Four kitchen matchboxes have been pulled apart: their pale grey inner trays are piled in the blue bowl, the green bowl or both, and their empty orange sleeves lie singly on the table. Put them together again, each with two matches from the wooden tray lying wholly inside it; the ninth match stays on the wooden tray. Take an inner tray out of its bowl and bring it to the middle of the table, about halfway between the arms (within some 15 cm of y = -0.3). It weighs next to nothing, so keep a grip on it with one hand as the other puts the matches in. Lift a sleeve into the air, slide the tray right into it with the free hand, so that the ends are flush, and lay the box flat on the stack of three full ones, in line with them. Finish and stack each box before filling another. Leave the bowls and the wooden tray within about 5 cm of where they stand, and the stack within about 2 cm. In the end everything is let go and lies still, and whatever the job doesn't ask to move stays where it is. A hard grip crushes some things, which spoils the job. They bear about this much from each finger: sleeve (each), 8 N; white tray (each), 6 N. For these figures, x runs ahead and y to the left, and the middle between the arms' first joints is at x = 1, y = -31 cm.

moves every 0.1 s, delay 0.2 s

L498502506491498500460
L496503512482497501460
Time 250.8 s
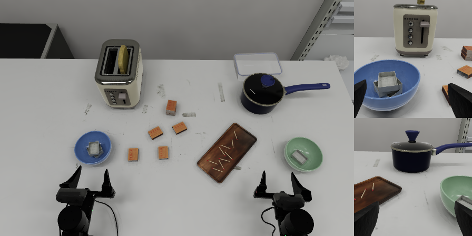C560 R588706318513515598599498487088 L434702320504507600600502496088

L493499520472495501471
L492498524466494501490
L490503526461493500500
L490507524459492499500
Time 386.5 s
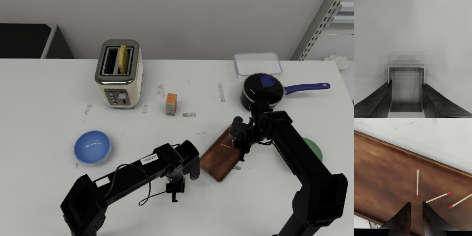C560 R556720347469594514541500591012 L504725312519598500493501400033

R489516506 L500501501500499500521
R494514504 L500500500500499500521
R500510502 L499499500500500493513
R503508501 L498498500500500486500
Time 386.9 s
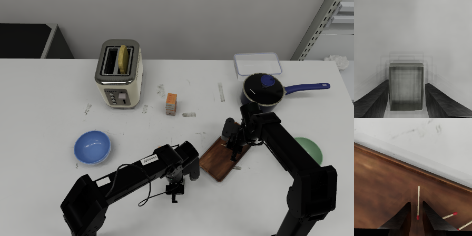C560 R551726349469594514541500591012 L503726312519598500494501400045

R503506500 L500497501499501477500
R504505499 L502498501500502470500
R504505499500500498488 L502498501500502467500
R504505499499500498488 L504496502500502465500
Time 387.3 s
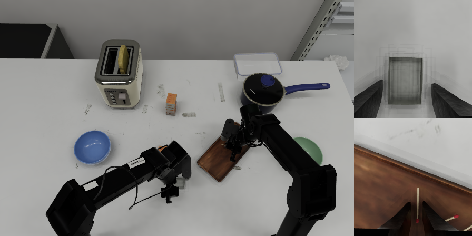C560 R551727349468594515541500591012 L501726312536593500496501400052

R504505499 L505494502500503467500
R504504499 L504494501501503468500
R497492494499500498500 L504495501501503475500
R490480489500499499500 L504495501501502481500
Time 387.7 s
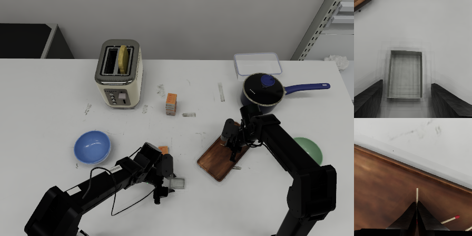C560 R551727349467593515541500591001 L500727312569572499498501400052

R469479474500498502500 L504496501501502489493
R450480465502496505500 L503497500501501495493
R440488458502496506500 L502498500500501498495
R439491458502496506500 L501499499
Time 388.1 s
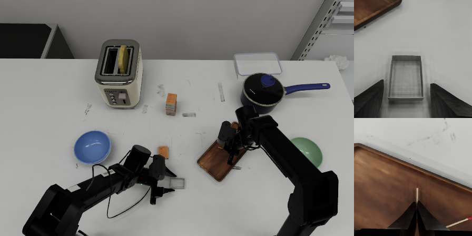C560 R545723343469594513539499592001 L501726312582557499496503400049

R440492460502497507500 L501499499500501499485
R440492460503497507500 L501498499499501499485
R443492462502498507500 L501499499499500499491
R446492465502498506500
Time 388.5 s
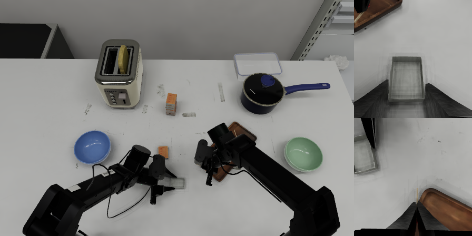C560 R523722325464593512531500595001 L501726312582557498496503400037

R460498476502500505500
R473505485501500505500
R487504496501501504500
R492499500501501503500
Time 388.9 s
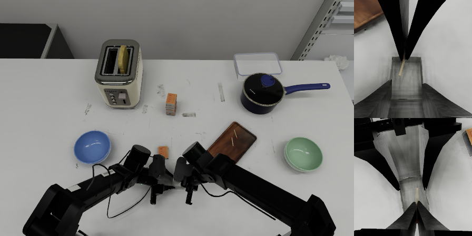C560 R506722313460591512527499596001 L501726312583556498496502400033

R495495501
R496495501
R496495501
R496495501
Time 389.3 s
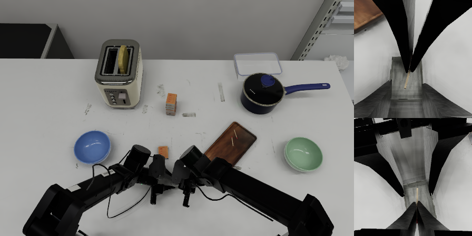C560 R505724312460591513528499596001 L501726312583556498496503400033

R496495500
R497496500
R498497500
R498498500
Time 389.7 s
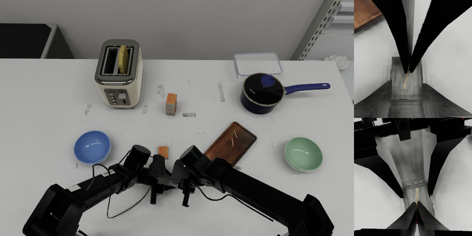C560 R504724312459590513529499596001 L501726312583556498496502400033

R499498500
hold
hold
hold
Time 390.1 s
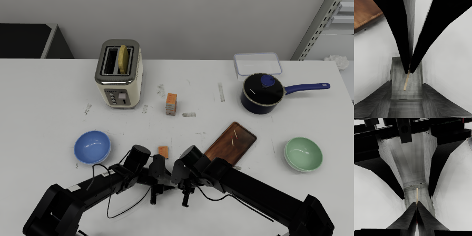C560 R504723312458590513529499596001 L501726312583556498496502400033

hold
R500504500
R501509499
R501511499
R502512499
R501510500
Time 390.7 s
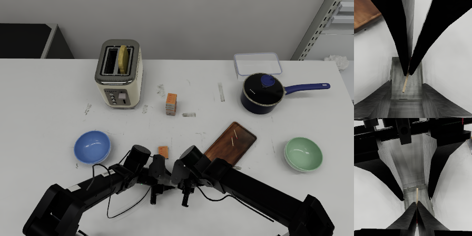C560 R504724312457589514529499596001 L501726312583556498496502400033

R501509499
R502507499
R502505499
R502505499499500499514
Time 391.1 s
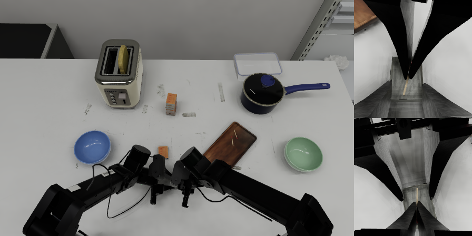C560 R503726312457589514529499596001 L501726312583556498496502400033

R502505499499500499511
R502504499499500499508
R501503499
R501502500
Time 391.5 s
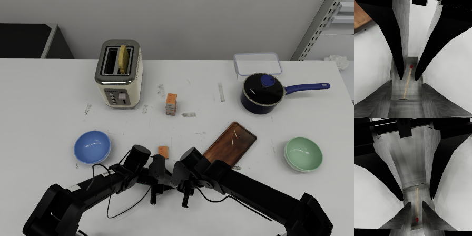C560 R504727312457589514528499596011 L501726312583556498496502400033

hold
R511491505500506499500
R521480509499512499500
R541480523499526497500
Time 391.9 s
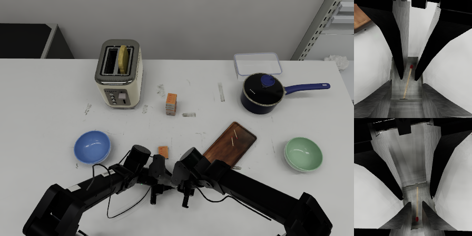C560 R504727312458590513529499596011 L501726312583556498496502400033

R554486535499537496500
R563493542498544495500
R565497542497545496500
R564498541497545497500
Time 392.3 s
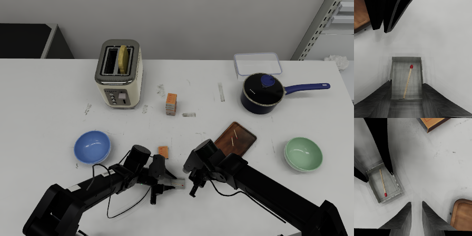C560 R519721322467591525559499581011 L501726312583556498496502400033

R564496542498545497500
R559495540498542498500
R557497536497540498500
R544497527497531498500
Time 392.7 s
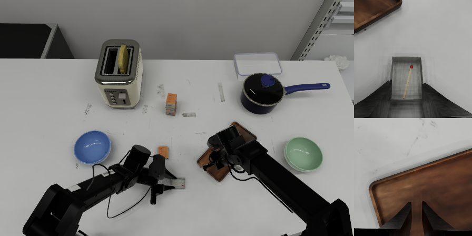C560 R542721337487593534593499537011 L501726312583556498496502400033

R534497520498524498500
R518498510499513499500
R509498504500506499500
R503498501
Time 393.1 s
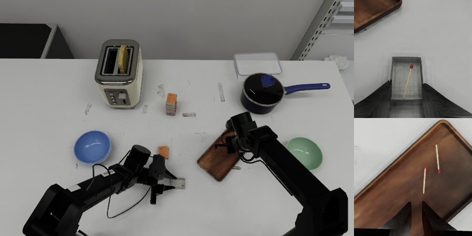C560 R557720347500594533600499502011 L501726312583556498496502400033

R502498501
R502498502
R502498502
R502498501
hold
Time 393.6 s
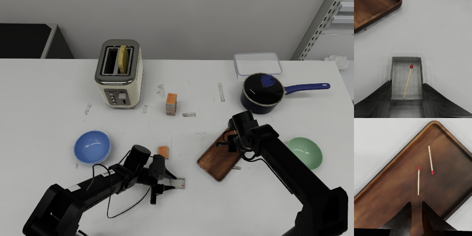C560 R558720348501594533600499499011 L501726312583556498496502400033

hold
hold
hold
R499504506
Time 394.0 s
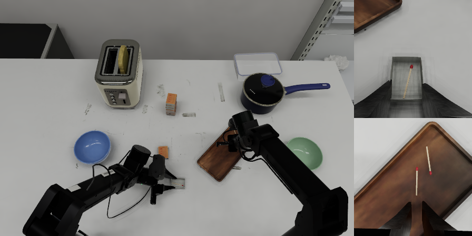C560 R559720348502594533600498499011 L501726312583556498496502400033

R499509512
R500514518
R501516520
R500514515
R499513509
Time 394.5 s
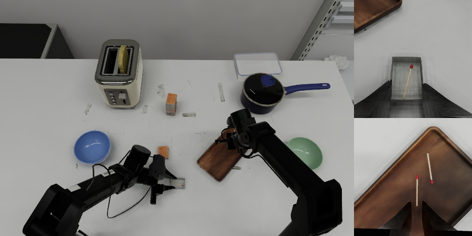C560 R559724352503595532600498498011 L501726312583556498496502400033

R499510503
R500510497
R500507496
R500506497
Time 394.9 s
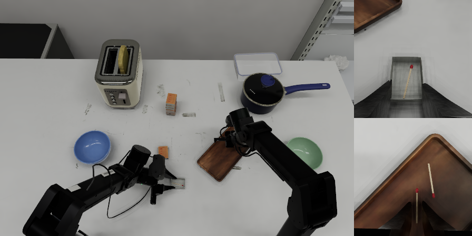C560 R558727355503594534600498498011 L501726312583556498496502400033

R500506497498499500489
R500505497498499500489
R501505496
R501506496
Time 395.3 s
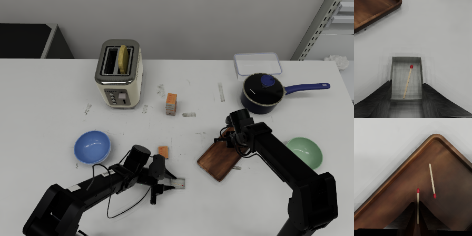C560 R558727355502594535600499498002 L501726312583556498496502400033

R501505496
R501505497
R501504497
R501504496
R496493493499495499500
R490482489499491499500
R471480477501479500500
R454481470504469502500
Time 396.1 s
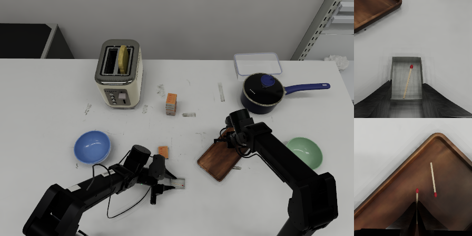C560 R558727354502594533600497501001 L501726312583556498496502400033

R444489463504463503500
R442493463504461503500
R443494464504461503500
R442494463504461504500
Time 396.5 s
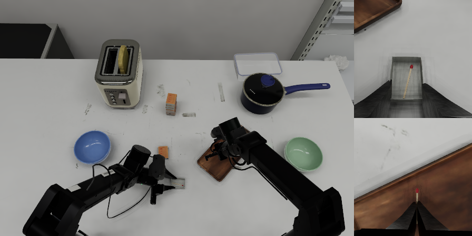C560 R542722341489594533593498538001 L501726312583556498496502400033

R442494462504461505500
R442494461504461505500
R446494464503464505500
R450495467502467505500
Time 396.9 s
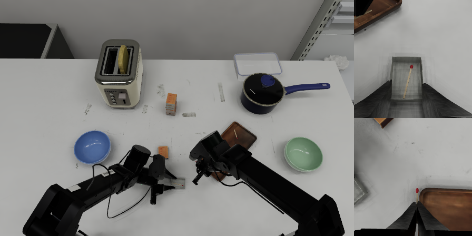C560 R521722327471592526564499577001 L501726312583556498496502400033

R464500478501476505500
R475505485501484504500
R486504494501492503500
R492500497501496503500
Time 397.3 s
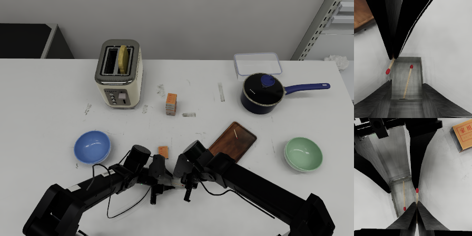C560 R507723315461591514533499594001 L501726312583556498496502400033

R496497499500498503500
R496496499
R496496500
R496496500
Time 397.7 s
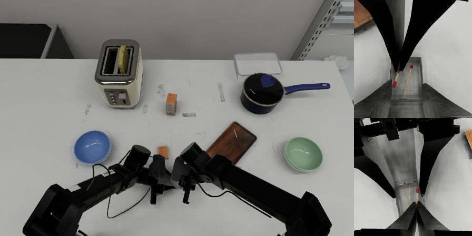C560 R505724314460591513529499596001 L501726312583556498496502400033

R497496500
R498497501
R499498501
R499498501
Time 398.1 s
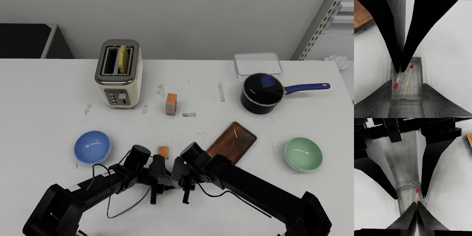C560 R504724314458590512528500596001 L501726312583556498496502400033

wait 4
R500504497
R500508495
R501511495
R501511497
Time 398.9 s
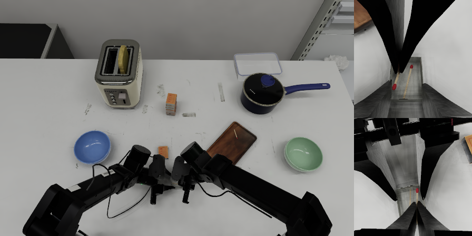C560 R504724314457589513528500596001 L501726312583556498496502400033

R500509499
R500508499
R501507499
R502506498
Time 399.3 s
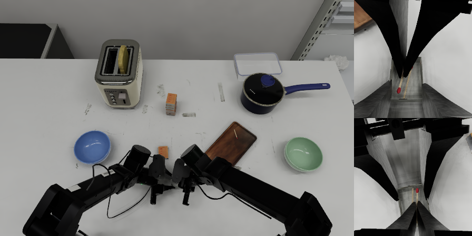C560 R504726314456589513528499596001 L501726312583556498496502400033

R502505498499501498514
R502505498499501498511
R502505498499501498508
R502504499
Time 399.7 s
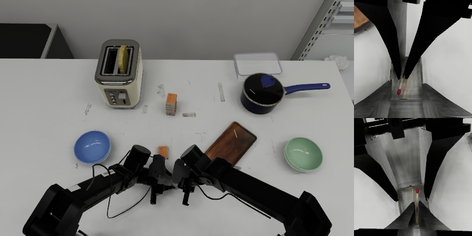C560 R504726314456589513528499596007 L501726312583556498496502400033

R501503499
R501502499
R503495500501498501500
R505488500501496502500
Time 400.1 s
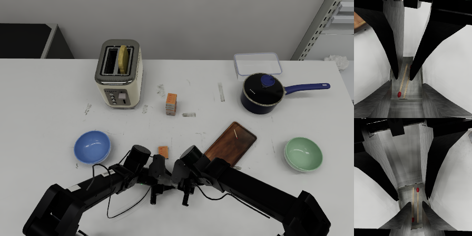C560 R504727313458590513528500596011 L501726312583556498496502400033

R510485499501489506500
R514485497501483510500
R513490497501483510540
R510494496501485508540
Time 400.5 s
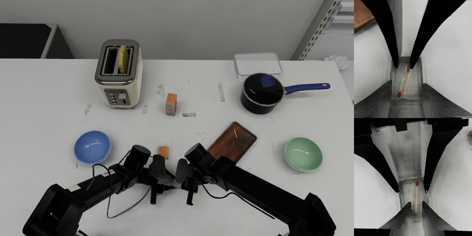C560 R507724313454588510522500598011 L501726312583556498496502400033

R504496496501490505530
R501496497501495503511
R499496498501498502500
R499497499
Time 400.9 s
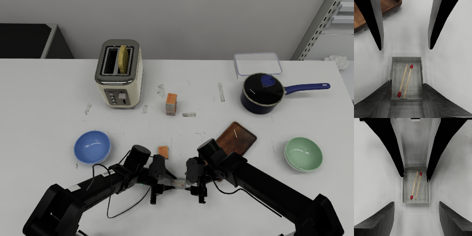C560 R511723313446584504508501600052 L501726312583556498496502400033

R499497499
R498497500
R499497500
hold
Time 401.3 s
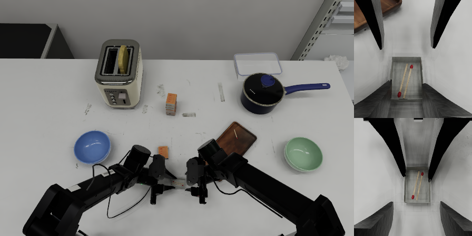C560 R511723312446584504507500600053 L501726312583556498496502400033

hold
hold
hold
R496507501
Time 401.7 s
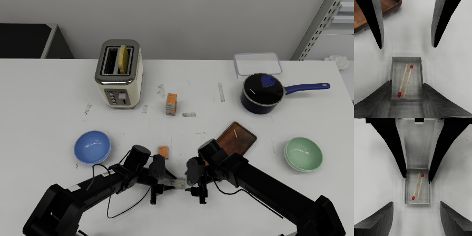C560 R510722312445583503507500600053 L501726312583556498496502400033

R493515501
R490518500
R490516500
R494509501500500499493 L500500500500500500523
R498506501500501499493 L500500500500500500523
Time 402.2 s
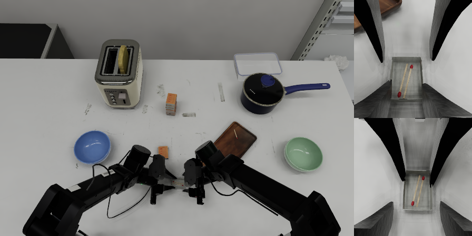C560 R508726312444583503506500600053 L501726312583556498496502400033

R500503500500501499495 L500500500500500500515
R501503500
R501503500
R501503501
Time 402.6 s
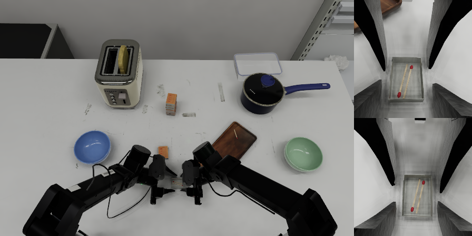C560 R507727312444583503506500600047 L501726312583556498496502400055

R501502500
L493493502500494500500
L486486504500488501500
R500500500500500500485 L484485513500473503500
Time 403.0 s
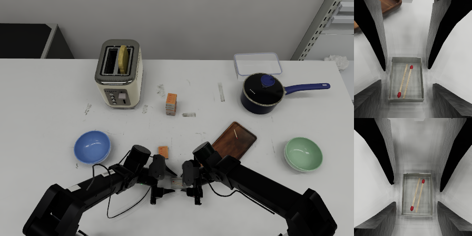C560 R507728312444583504506500600047 L501726312583556499497502400056

R500500500500500500485 L485490518499461505500
R500500500500500500491 L488493525498454505500
L490493529498452504500
R502493499 L490495531497450503500
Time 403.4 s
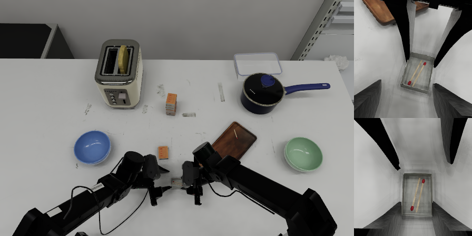C560 R507728312445583504506500600034 L496721315576560526529503404056

R504485498 L489495530497450503500
R516482492 L489493531497450502500
R526483487 L489493529497450502500
R530490483 L488495526497452502500
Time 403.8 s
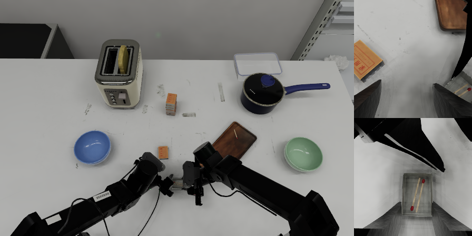C560 R508725312445583503506500600033 L494720325547565560576504436056

R528494482 L487496523497455501500
R521495487 L488496518498464501500
R516495490 L489497513499472501500
R508497493 L492497507500484501500
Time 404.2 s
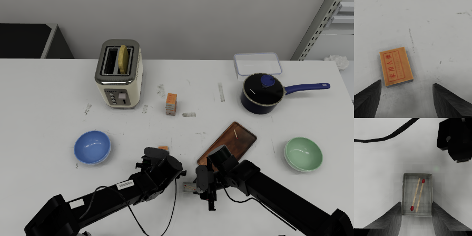C560 R518722307445584504508500600033 L492719334508569572599504485056

R503498496 L494497504501492501500
R500498498 L497496502502497501500
R500497498 L498496503502498502500
R500498498 L498496503502498502500
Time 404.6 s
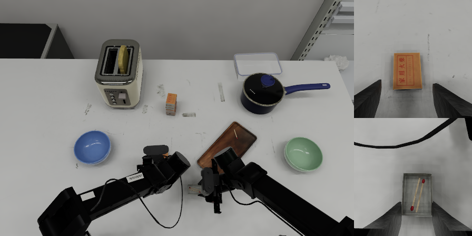C560 R521721305445584504507500600033 L491719336495571570600504502056

R500498498 L497496503502498502500
R500498499 L498497502
hold
hold
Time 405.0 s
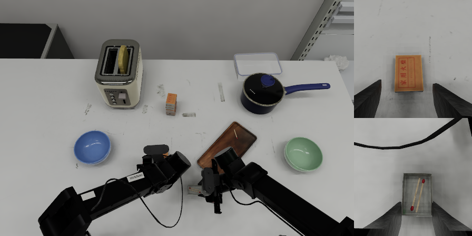C560 R521721305445583504507500600033 L490718336494570571600506504056

hold
hold
L501509506
L502518513501499500500
L502521514
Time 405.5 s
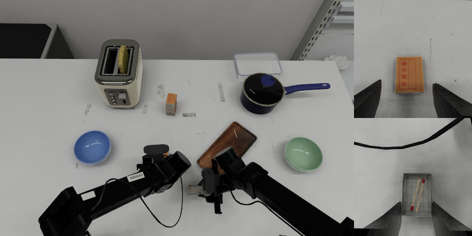C560 R522721304445583503506500600033 L490718337493570571600506504056

L501520512
L500512506500500499494
L500506502499500499494
L501502500
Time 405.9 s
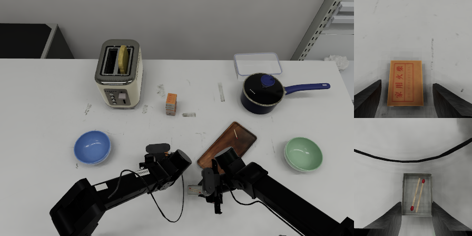C560 R522721304445583503506500600033 L491725341492569572600506506055

L501503500
L500502500
L501502500
hold
